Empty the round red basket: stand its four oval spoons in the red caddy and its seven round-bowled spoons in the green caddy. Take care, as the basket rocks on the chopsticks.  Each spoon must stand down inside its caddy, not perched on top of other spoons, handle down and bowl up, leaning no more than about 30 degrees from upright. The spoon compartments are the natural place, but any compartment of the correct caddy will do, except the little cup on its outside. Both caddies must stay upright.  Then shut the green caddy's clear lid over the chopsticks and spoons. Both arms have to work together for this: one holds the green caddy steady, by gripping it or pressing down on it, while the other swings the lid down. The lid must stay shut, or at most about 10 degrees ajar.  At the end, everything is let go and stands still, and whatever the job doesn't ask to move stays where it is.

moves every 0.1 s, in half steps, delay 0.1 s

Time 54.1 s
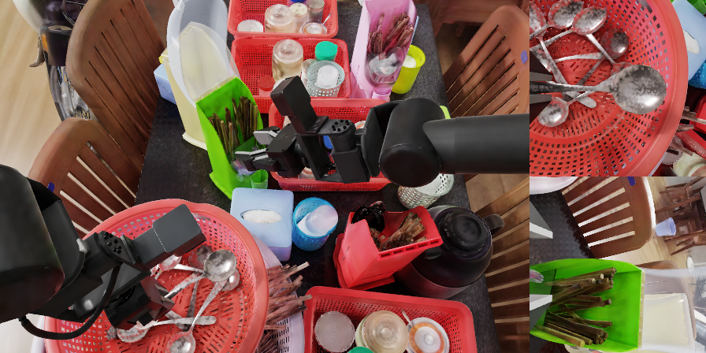C561 R493663356425555537552514585055e606595306 L464660287524597505555490417013e399578237

R512426443499472522507e559498466 L509466545489490448490
R515428440495474521500 L513474546491494447490
R518428434496474518500 L516482549498500444490
R520424435497476514500 L520486549500504443490
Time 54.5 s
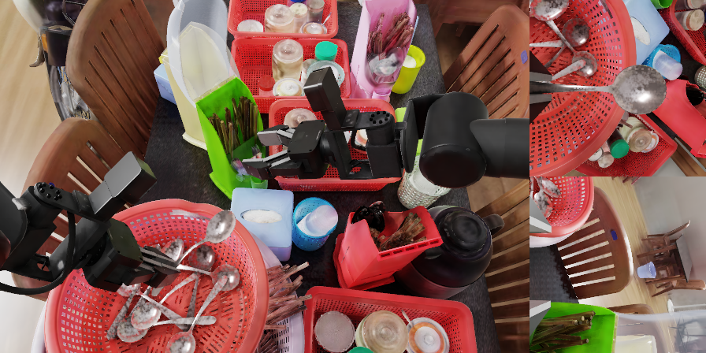C561 R496648343411542519530522593063e618593300 L468652296560580500548464420013e396582232

R521424433496476509500 L522496548506510446490
R523426431496476507500 L526502549513514450490
R522436437497480503500 L535510547518520455490e522570538
R518446445498482500500 L537514547522524458490e536576551
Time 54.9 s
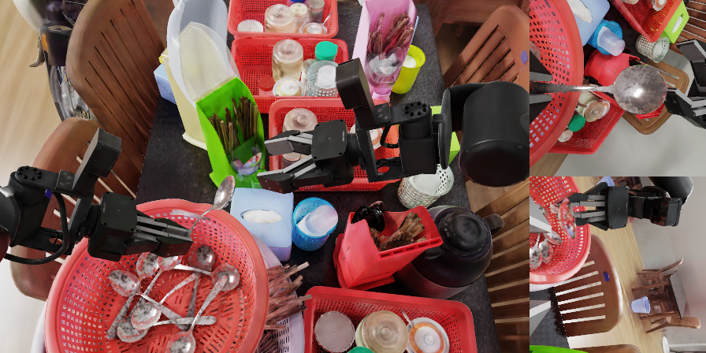C561 R501634329407537502513527596063e626588294 L473650306586551497523456413013e398591234

R505462460498488498500 L542512540522526466490
R495476476 L537516535522526476490
R494490489e503508497 L531508527516518485490
R499496496e503510497 L522506521510510492490
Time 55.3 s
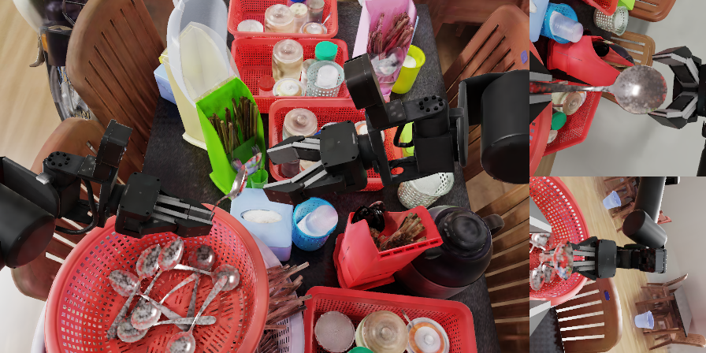C561 R502627322408538495506528596063e629585291 L481651314594532486497468405013e405602245

L510500510505506497490
L505502503
hold
hold
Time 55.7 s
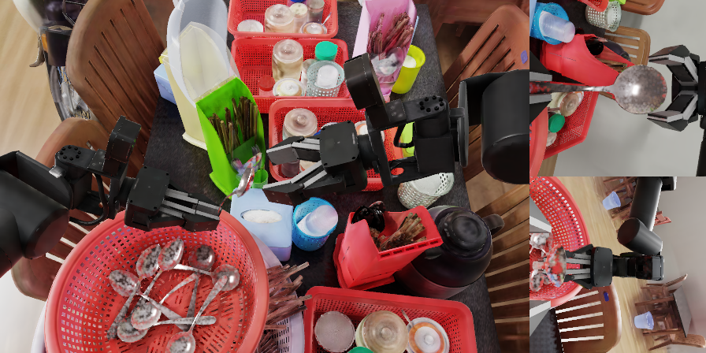C561 R501627321407538495506528596063e629586291 L483651315594531483493471405013e408604248

R484506499502500502500
R468512497
R460514495499502504500
R462514498
R472512498498500502488
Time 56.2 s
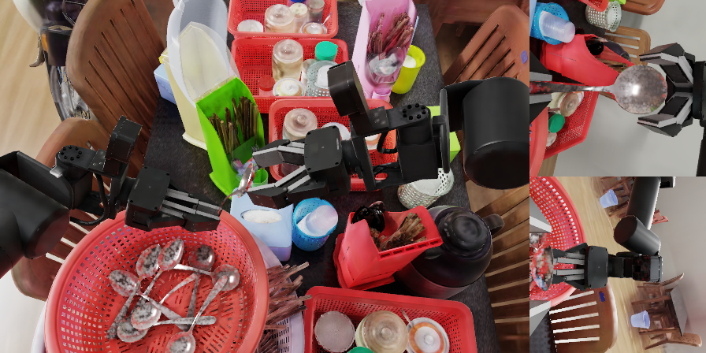C561 R495629321407536497507527596063e626588294 L483651315594531483493471405013e408604248

R480508500498500500487
R491504502500502500472
R496502499500500500478
R498502500500500500487
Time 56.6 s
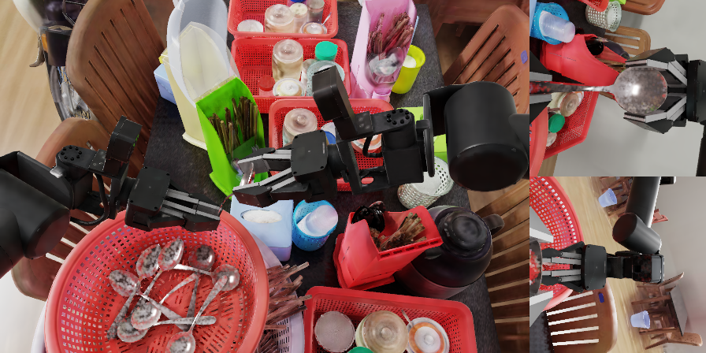C561 R492630321407536497507527596044e623589296 L483652315594531483493471405013e408604248

R500502500500500500489
R500502500500500500489
R500502500500500500489
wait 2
L500498502500500500515
L500498502500500500515
L498498500500500500513
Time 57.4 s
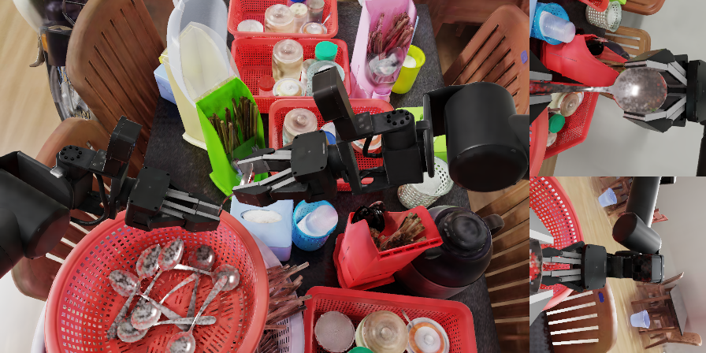C561 R492630321407536497507527596043e623589296 L483652316594531483493471405014e408604248

hold
R510488510501504496490 L492498500506506501500
R520478519504510491490 L486496499514514503500
R525484553511520480490 L484494497525526508500
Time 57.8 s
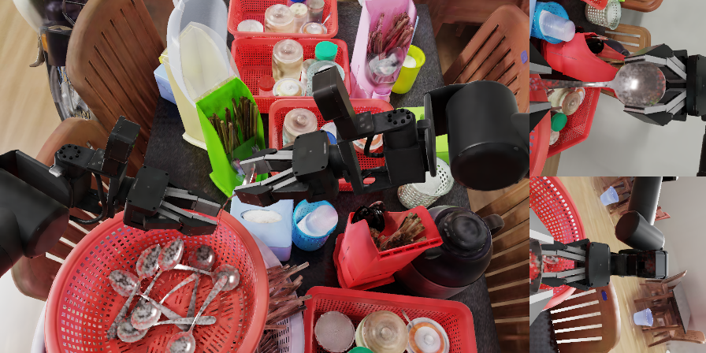C561 R493631321407537498509528596043e623589296 L482651315593531482491472404027e408604248

R526498579514528472490 L485494493531534509500
R514516605515536470490 L488496489537540510500
R501530617513538468490 L489500485541546511500
R487542616508540471490 L491502484543548511512
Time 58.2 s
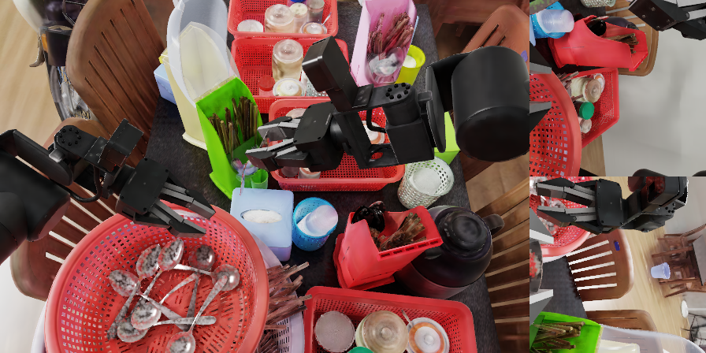C561 R498633339420556523536514592043e620585299 L479651312583544466464495407027e412604253

R478544618507542477490e418526548 L493504484543546511512
R471548594505540485490e422540538 L494508482543546511508
R465546574506538493490 L496512483543548511500
R475540542503524497490 L498516481543548511500
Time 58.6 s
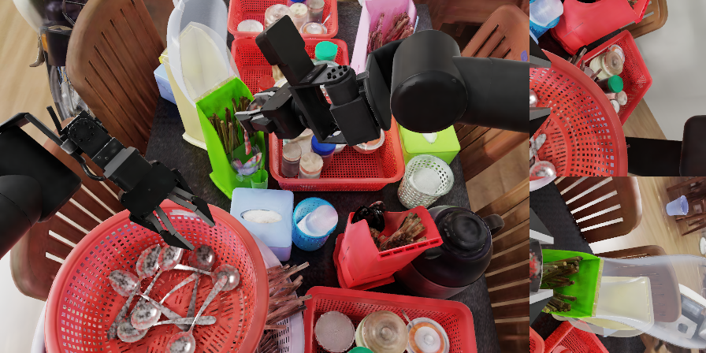C561 R494642362440564549564501577043e605588308 L477653308564563456433518428038e416603257

R486534519500514498490 L498516481543546509500
R496518509500506498490 L498518479541548509500
R498506502 L500522480541548511500
L503526478541548511500
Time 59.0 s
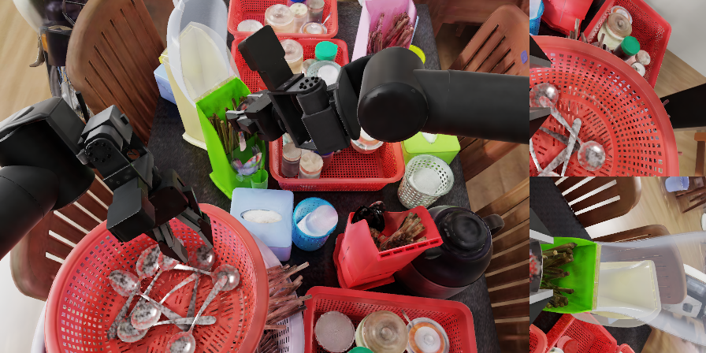C561 R491647366446565554570499571043e599592310 L476657304543581460412529463039e418602260

L501526478541548509500e494490499
L500530480541546509500e492498492
L498532481541544511500
L503536478539544509500
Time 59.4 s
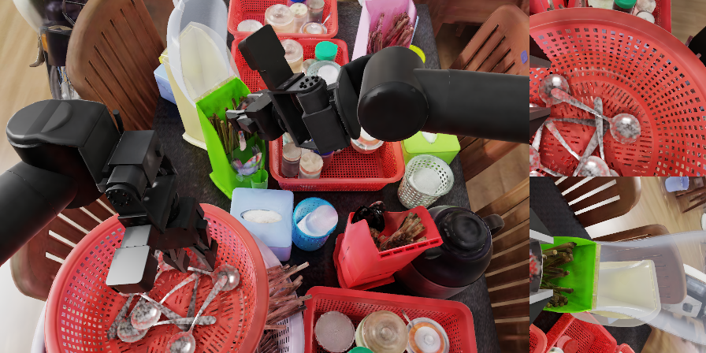C561 R491647366446565554570499571043e599592310 L476663301526593474404527500039e417601260

L505540477537546508500
L504540480533540507500
L505536485527534506500
L505532487516520503500
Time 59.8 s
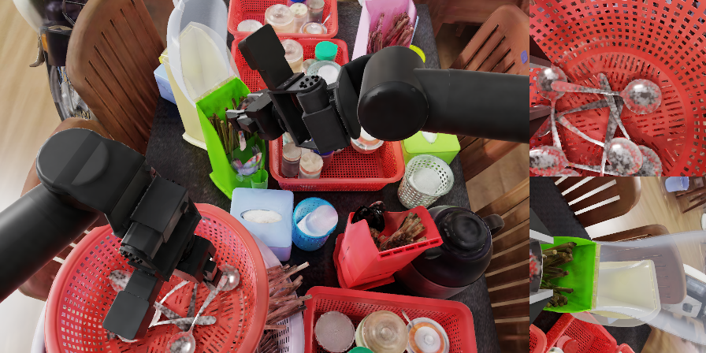C561 R491647366446565554570499571043e599592310 L476672297512599497409513539039e416607255

L505528489508510500500
L501516494
L501504496e496496499
Le496492501
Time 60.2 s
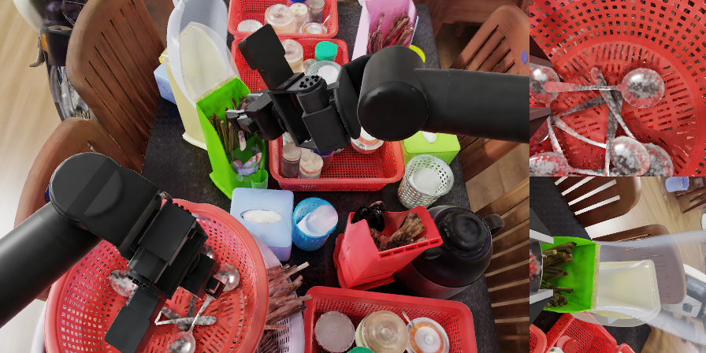C561 R491647366446565554570499571043e599592310 L477676296512599502412510546039e416612253

L496500501
hold
hold
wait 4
R502508500500502500490 L501512496501500504495
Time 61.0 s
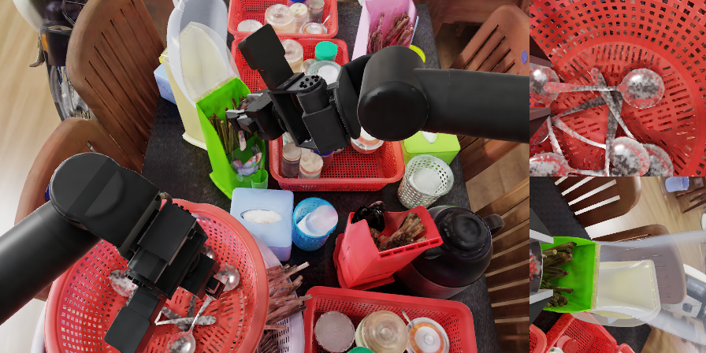C561 R491647366446565554570499571043e599592310 L476676296512599502412510546039e416611253

R502516500502504500490 L501522494502502509495
R502532500 L505528487501504513500
R501548496 L507528485503504515500
R499560496 L507542487501504513491
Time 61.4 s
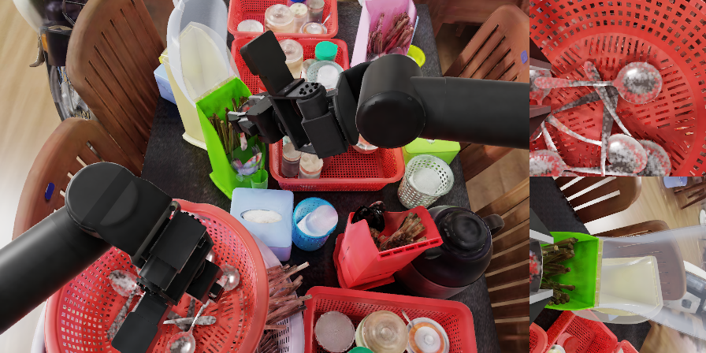C561 R491649367447563556572498570043e599593310 L476680295505600504412503547035e416612254

R498568498 L506556489500504510491e517518506
R498572498 L506550491499502506494e513516505
R498574498 L505538497
R498572498e488546491 L504524499
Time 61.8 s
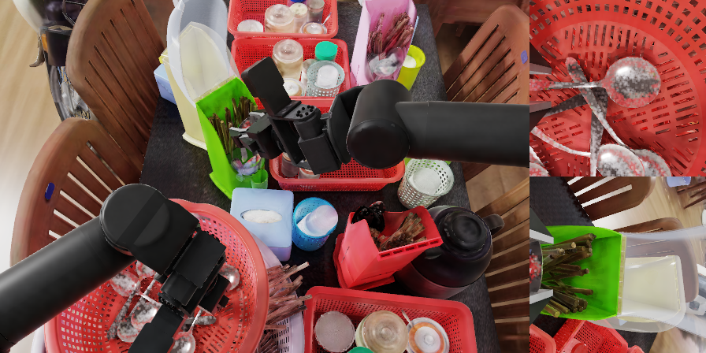C561 R491663367447563556571498570043e597600309 L476690294497600505413495549026e419615255

R499570496e488548489 L505518497
R497558495 L502510498
R497548497 L502506498
R498534498 L504502501500500498474
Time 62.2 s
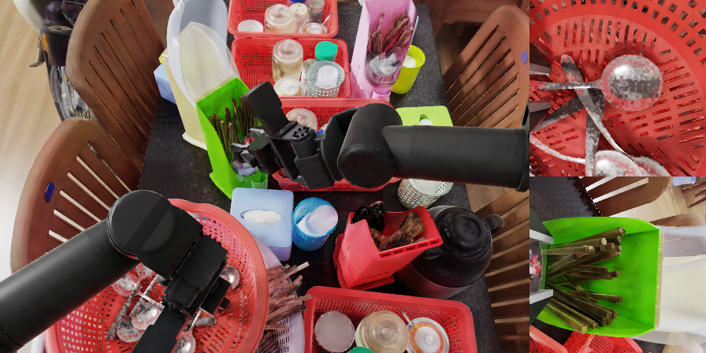C561 R491675367447564556571498570043e594607308 L476693293497600505413495549026e420617254

R499528496 L504502501500500498474
R498514498498500502514 L502500498500500500485
R498504498498500502512 L502500498498500500489e499488506
R500500498500502500508 L502490498498500500489e496482507
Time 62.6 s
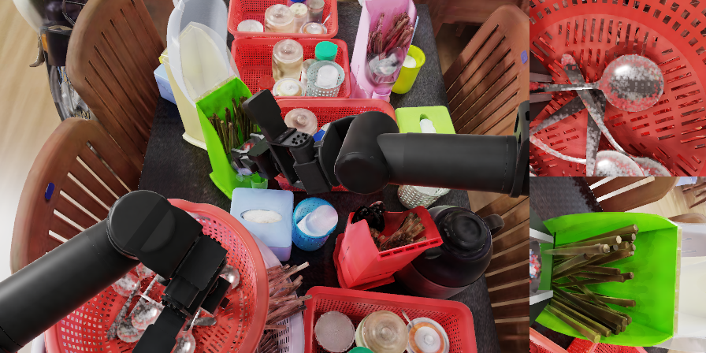C561 R491679367447564555571499570049e593609307 L476693293498600505413496549012e420617254

L500478502502500500489
R502486492502496502500 L500460502
R503474484503492505500 L495448503
R511450476509488506500 L490438508
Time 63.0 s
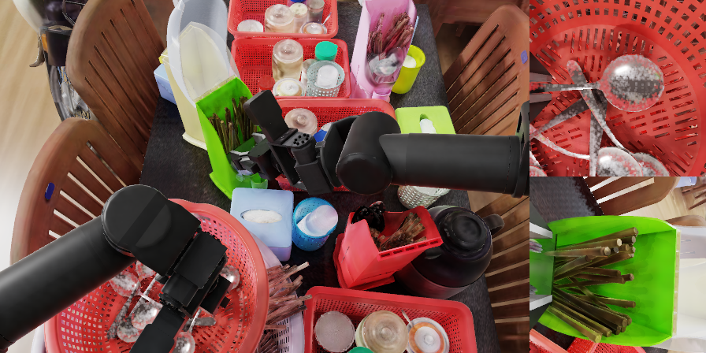C561 R491678366446563555570499571053e595608307 L477687293498600505413496549012e419613255

R514434466511484506500 L484432509
R517420459512480509500 L481422514
R519412453512478509500e569476474 L482414518
R520410447512478509511e568478470 L490420535487480493490
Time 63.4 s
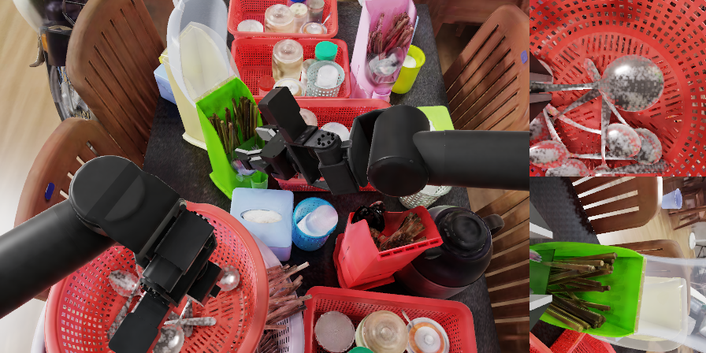C561 R494666360437557553563497578053e604604305 L475675294499600504413497549012e416606256

R518408445512478509511 L500428547475460484490
R520410445514478509507 L500442557471450483490
R520408447516478510500 L500454557469448483490
R519410443514478511500 L500464555470448485490
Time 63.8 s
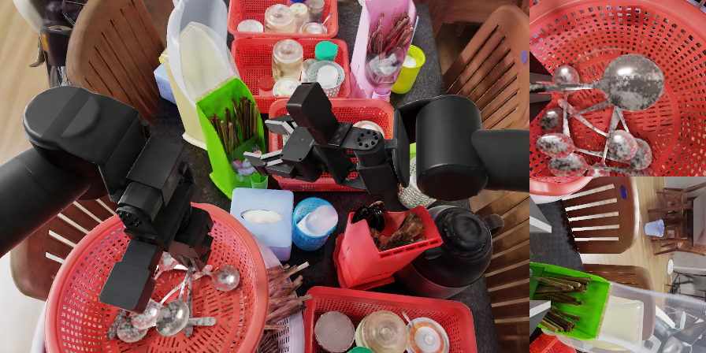C561 R498646348424547546548492588063e619597298 L475659302512598486404515522012e417595261

R517408442514476511500 L500466555470446485490
R515410442516476512500 L503468554470446485490
R513412441518474512500 L501472553470444485490
R503428447516474510500 L503474554470444485490
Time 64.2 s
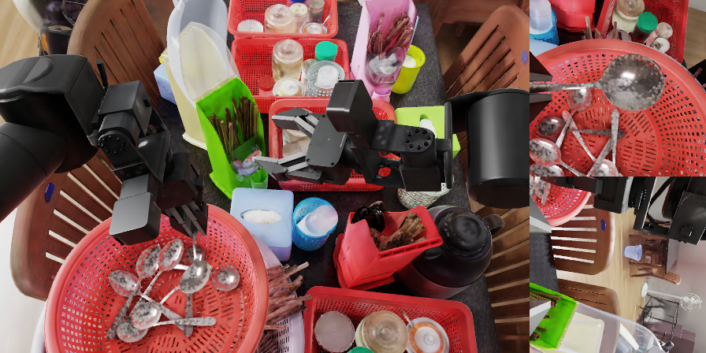C561 R502628336414536535532485594063e629591291 L476651313532591473406528480012e421592265

R497440458516478510500 L503476554470444487490
R487466475510484508500e503508495 L507478553470446485490
R482488490505490505500e493516505 L507480551470446485490
R488500497 L509480553471444483490
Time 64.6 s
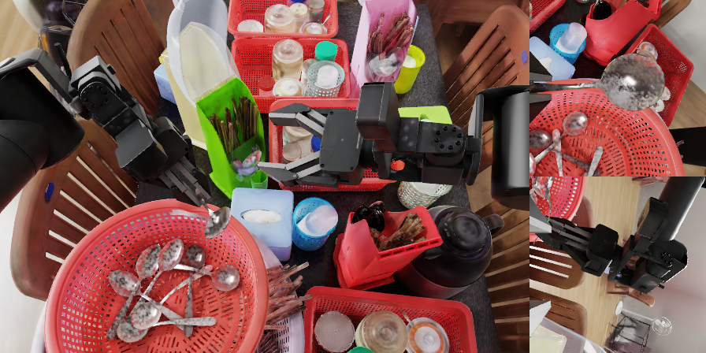C561 R500618329407528525519477596063e632590287 L477646324554579471426528439012e423593266

R496500499 L511478554471444483490
L506482546475452484490
L507484541479460485490
L508488530486472491490
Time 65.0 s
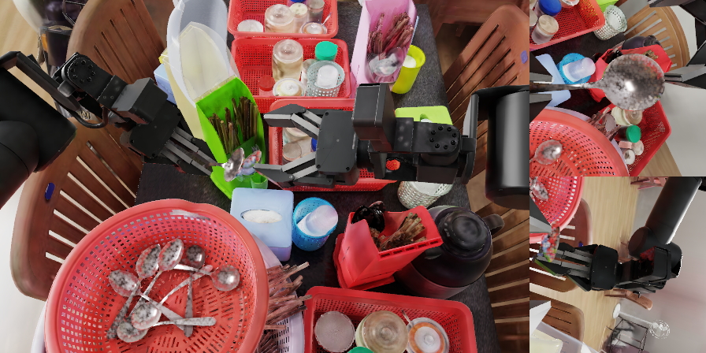C561 R499618329407527524518478596063e632591288 L480642333570568479454521414012e422594265

L505490522491482494490
L504494511497490497490
L499498504
hold
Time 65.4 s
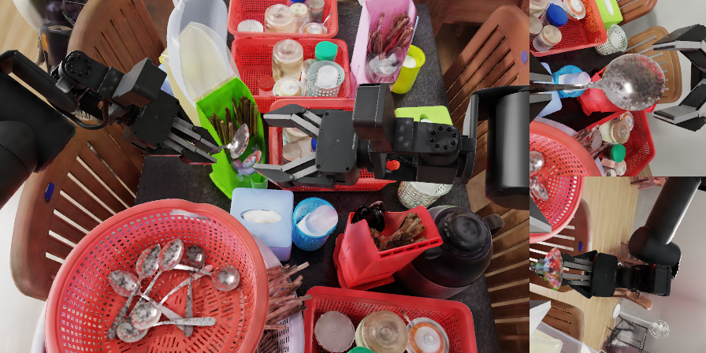C561 R499618328407527524518478596063e631591288 L481640337577562484468516407012e422594265

L497498503
L497498503
L497500503
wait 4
R482506506
R464512513498498502500
R462518514496496501500
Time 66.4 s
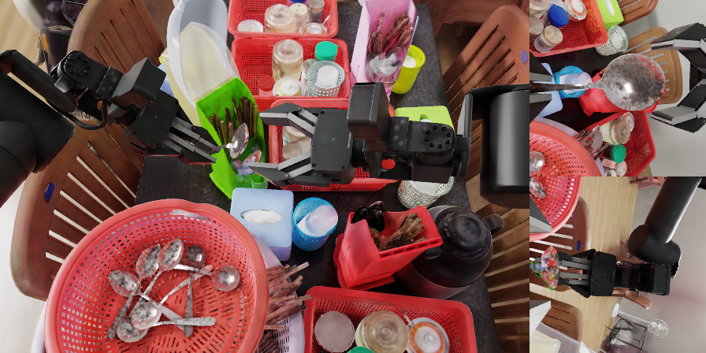C561 R497618329407526524518478596063e630592289 L481640337577562485468516406012e421594265

R466520513496496501500
R474514509498496500488
R481510504500498500488
R491506502500500498472
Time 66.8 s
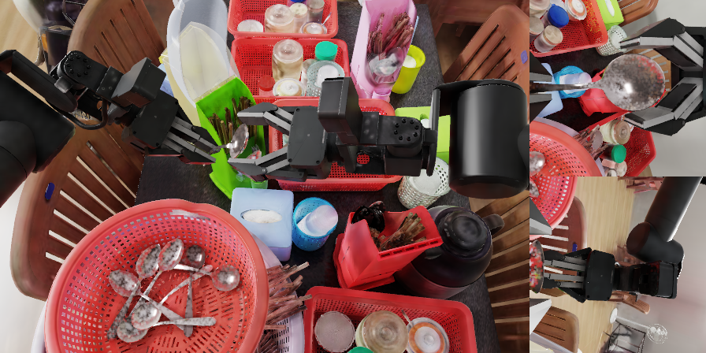C561 R490621332406526521516479597057e624595294 L481640337577562485469516406012e421594265

R498506502498500498478
R502504500498500500486
R502502500500500500489
R502502500500500500489
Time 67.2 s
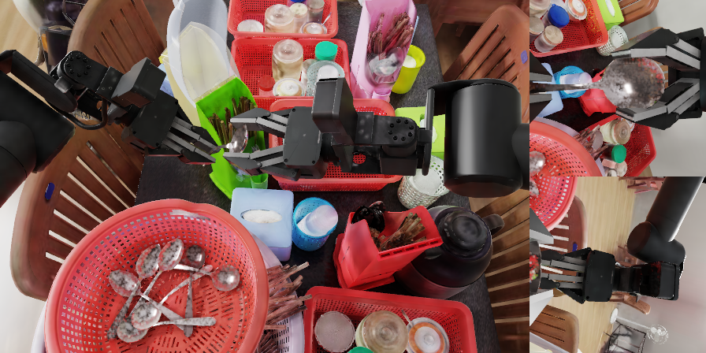C561 R490621332406526521516479597043e623595295 L481640337577563485469516406012e421594265

R502502500500500500489
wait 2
L500498500500500500517
L500498500500500500517
L500500500500500500513
L500500500
L494498499507502506500
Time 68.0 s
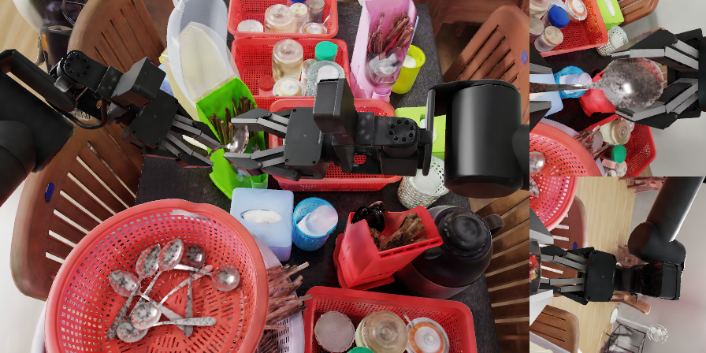C561 R490621332406526521516479597043e623595295 L481640337577563485469516406026e421594265

L489496495514504511500
R509490506497506497490 L484496488526510520500
R517480514493510494490 L485500482537514527500
R514484540490522492490 L487502475545520526500
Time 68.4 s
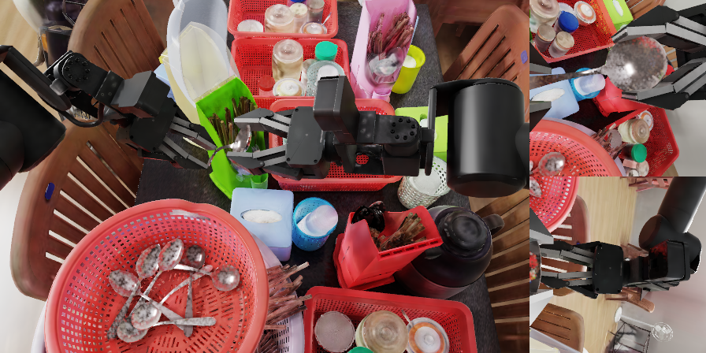C561 R491621333407529523518481597043e623594295 L478641336568573492462525411027e417590262

R508500565483536486490 L489506467549526527500
R499524580478542481490 L490512463548532523513
R494536591478544481490 L494512462547536519513
R490556592478544481490 L494518462546538516509
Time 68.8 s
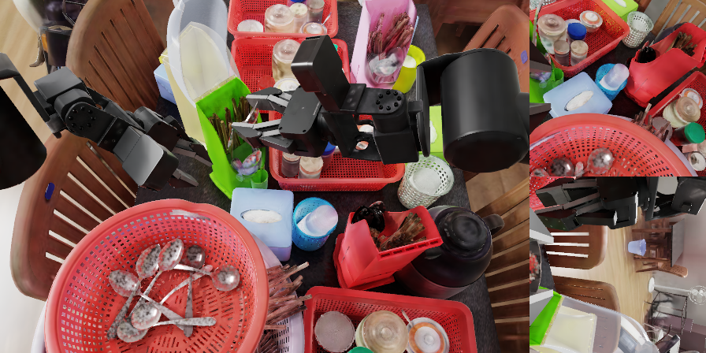C561 R493624344418541539538491592043e620592298 L476642332555583507443543430031e410584255

R489568590478544481490e417530543 L496518460544542514500
R489574569479538483490e423538532 L498518461539544509500e480518471
R491574551482532488490 L498518461538546506500e485522476
R494560527487518493490 L498524461534550505500
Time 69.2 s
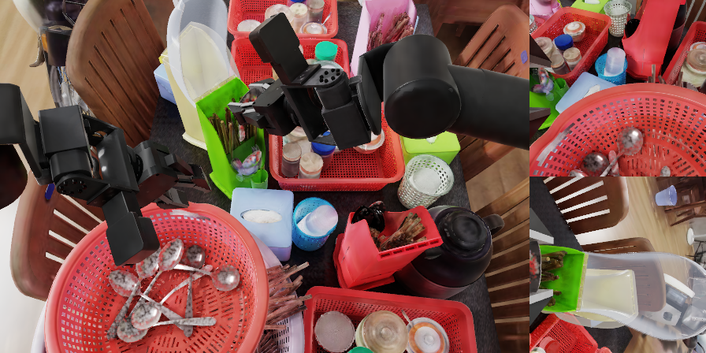C561 R492639364442560554567498574043e604597307 L475647323551584520420554473039e404585248

R495546511493508496490 L499522459529552506500
R497524503 L498522461525550506500
R498508500 L500524463523552505500
L500524461520552504500
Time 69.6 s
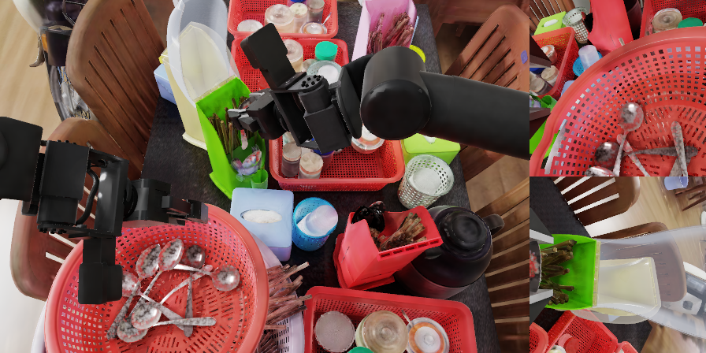C561 R492647366447564555571499570043e599601308 L474652315554582518416552517039e403588246

L502524462517552506500
L505526460515554507500
L505526460512554509500
L505528458510554510500
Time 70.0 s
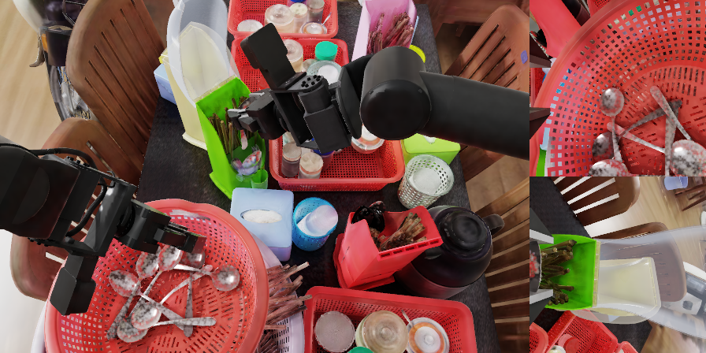C561 R492647366447564555571499570043e599601308 L473656309556583509426544550039e403589246

L506530456508556512500
L504534454507558516500
L502536453506558518500
L503542449505558522500e514494521
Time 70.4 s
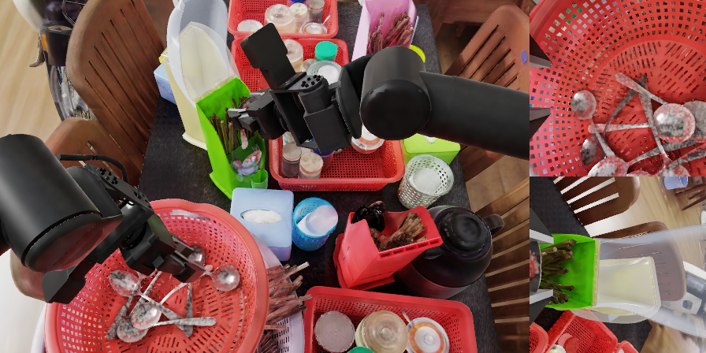C561 R492647366447564555571499570043e599601308 L473664299546588491453533582039e405588249

L501546449507558526500e519492527
L504546454505552526500
L501544459505544524500
L502538472503528515500
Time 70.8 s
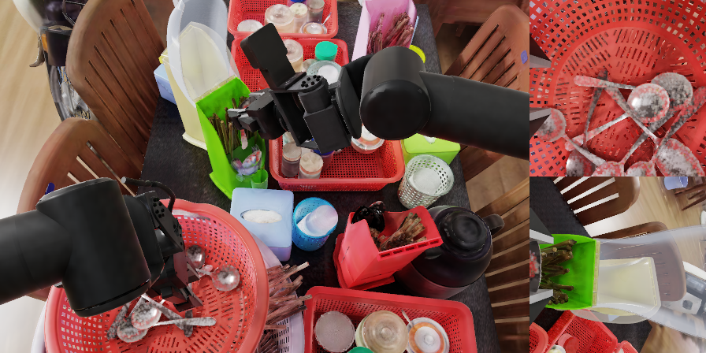C561 R492647366447564555571499570043e599601308 L473672291527595482479524595039e408587253

L502532480500514508500
L502518492501506504500
L504506493
hold
